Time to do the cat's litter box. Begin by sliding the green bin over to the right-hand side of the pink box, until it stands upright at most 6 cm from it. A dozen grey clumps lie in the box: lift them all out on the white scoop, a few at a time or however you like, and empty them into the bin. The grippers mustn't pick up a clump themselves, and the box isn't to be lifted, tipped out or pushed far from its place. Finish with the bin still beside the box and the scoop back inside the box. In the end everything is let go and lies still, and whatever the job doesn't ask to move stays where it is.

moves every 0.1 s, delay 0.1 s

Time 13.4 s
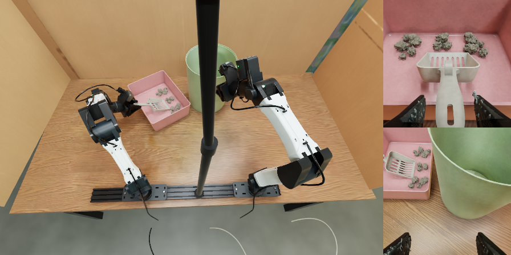C559 R530644383462566565585498552051 L427697406576542549554499416022

R539503468503522504500 L499487502499499503478
R539504468503522504500 L498476504497499505479
R538505468503522504500 L496468507497499508479
R538506468503522504500 L486469520500499510490
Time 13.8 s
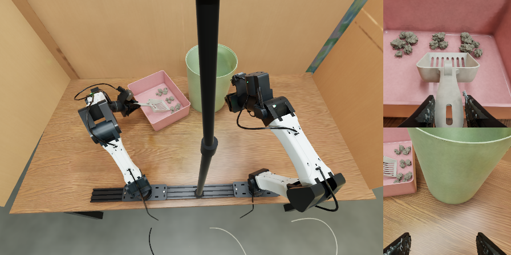C559 R539645374472563573592497538051 L428694404576546547555495416021

R539508467502522504500 L478475528500499511490
R537509467502522504500 L473484532499498510490
R533509470502520504500 L473503532496498507490
R529507475502518504500 L476518528494499504490
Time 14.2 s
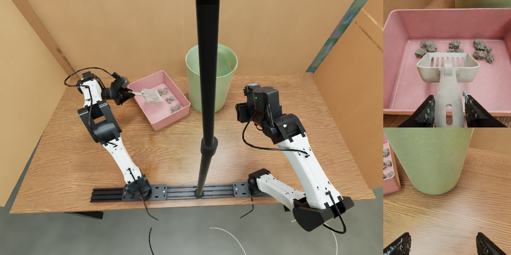C559 R549647365485560579598498521051 L422680412570553548556503417021

R525507480501515503500 L478521525495499503490
R521507484501513503500 L480517522497499503490
R516506487501510503500 L484514517499499503490
R511505491500507502500 L487515515
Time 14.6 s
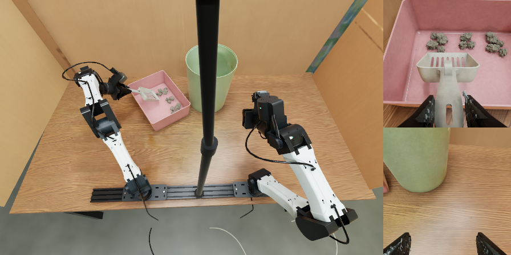C559 R556648359493558581600499509051 L417682418567558546556500417021

R507505493500505502500 L489518513498500500490
R505505494500504502500 L489520512
R505505494499504502500 L489522512
R505504495500504502500 L490521512500501500490
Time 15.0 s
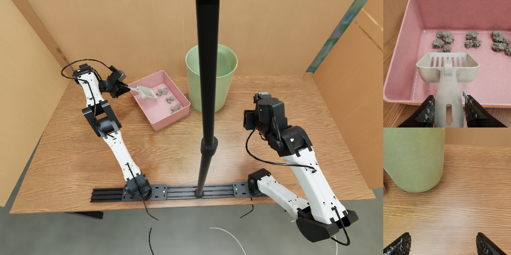C559 R557648359495558582600499507051 L415682421567559546557500417021

R505504495500504502500 L490519512
R504503496500503502500 L491518510
R503502497 L493518508
R501501498 L495517506
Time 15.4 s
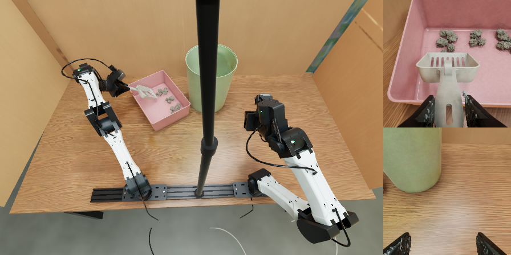C559 R558649358497558582600500504051 L414683423567559546556500417021

L495516505
L495516504
L495517504
L497516503
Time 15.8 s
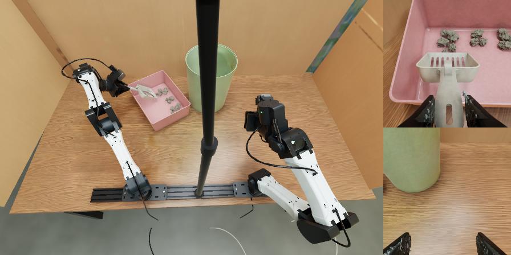C559 R558649357497558582600501503051 L413684424567559545556500417021

L498509502
L498502501
L499497500
L499497500
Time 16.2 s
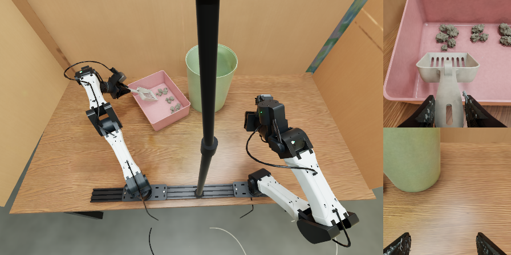C559 R558649357497558581600501503051 L413688424568559544555499417021

L499497500
L499497500
L499497500
L499498500
L499497500
L499498500
L499498500
L499501500
L500505499500499500490
L501509497
L502506494497499500490
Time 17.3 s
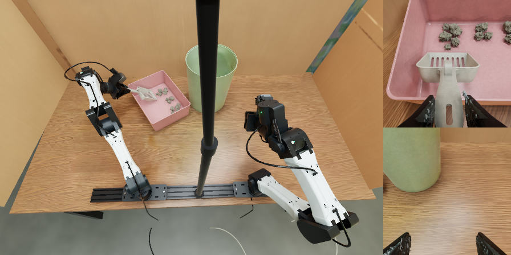C559 R558649357497558581600501503051 L412690425568558545555500417021

L501498494498499502490
L501498495497499502490
L508496500497499502490
L515495506497500502490
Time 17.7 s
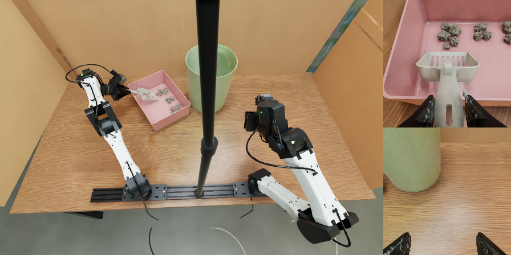C559 R558649357497558581600501503051 L413692425568557546556500417021

L522495510497500502490
L528495514498500502490
L533496516
L534496513496499501490
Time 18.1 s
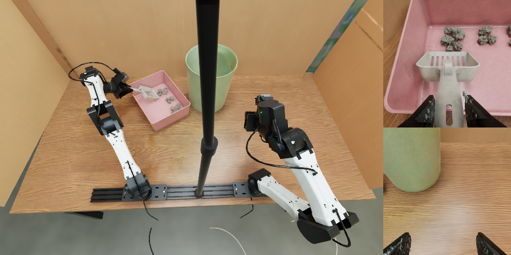C559 R558649357497558581600501503051 L416691429567557546556502417021

L532495510495499501490
L530495510495499501490
L529495510496499502490
L527495512497498502490
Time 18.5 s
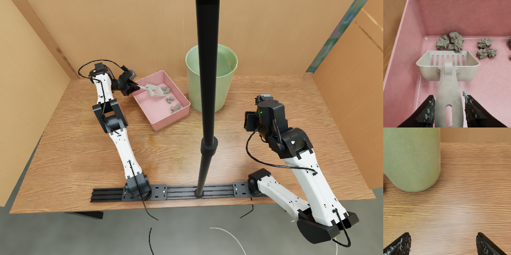C559 R558649357497558581600501503051 L424692433568558545555500417021

L527496511497498502490
L526497510497499501490
L520498505497499501490
L513497503
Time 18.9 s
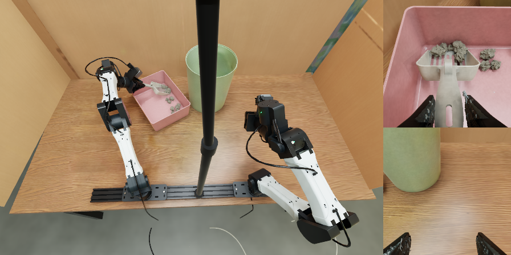C559 R558649357497558581600501503051 L431692437568558545556500417021

L505498498500499498490
L500499494502499495490
L494499487505499489490
L490498482508499484490
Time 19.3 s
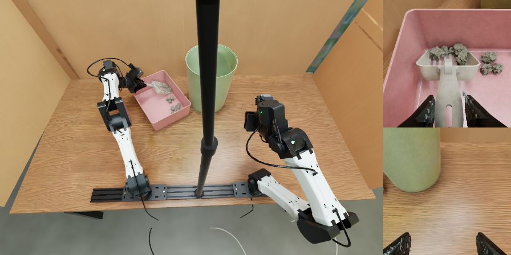C559 R558649357497558581600501503051 L432693438569555547556502417021

L489494476510497480490
L491487472510496478490
L501475465509494477490
L508469461508492477490
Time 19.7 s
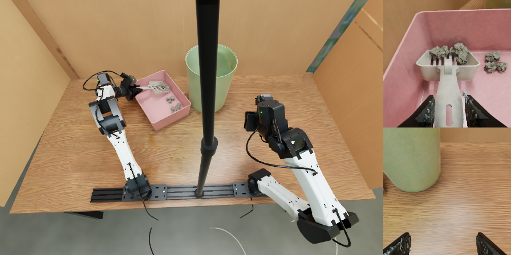C559 R558649357497558581600501503051 L425696432573531561561510421021

L515460457504490475490
L518455456499488473490
L518449479491489475490
L515447504486490478490
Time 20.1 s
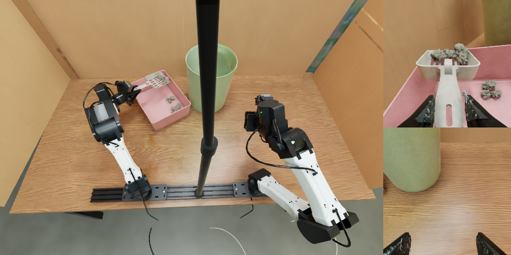C559 R558649357497558581600501503051 L428683422570509571569517429021

L511444526488490486490
L513438538492491493490
L515429540497491498490
L516423537501491502490
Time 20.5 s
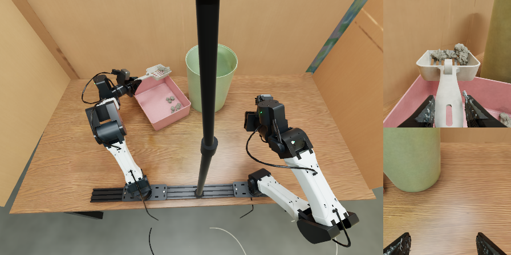C559 R558649357497558581600501503051 L431670429567510573574495433021

L519421530501491503490
L522419524502491504490
L525419515502491504490
L527418509503491505490
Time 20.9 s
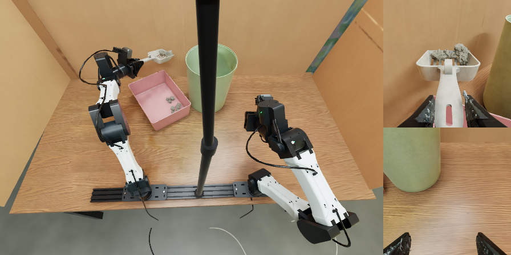C559 R558649357497558581600501503051 L437650439564514576577493436021

L535425498503495504490
L542430489504498505490
L546449482504503503490
L545462479505506503490
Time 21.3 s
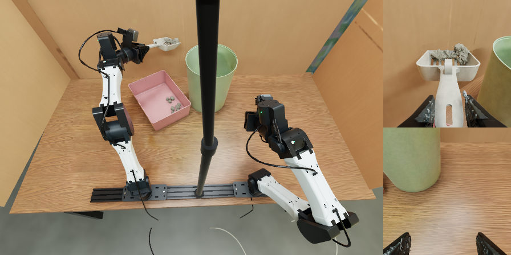C559 R558649357497558581600501503051 L448632439563518575577493437021

L543472477505508502490
L531478482504505502490
L534480479504508502490
L538484475504510502490
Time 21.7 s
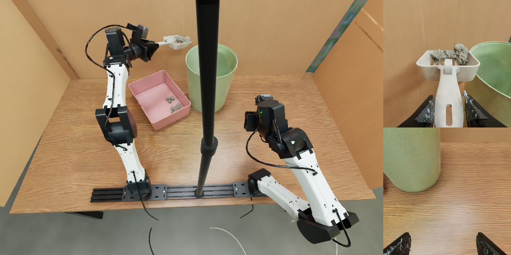C559 R558649357497558581600501503051 L459627435569518570572494431021

L545485471504513501490
L537486475503510501490
L537489475503510501490
L536492475502510501490
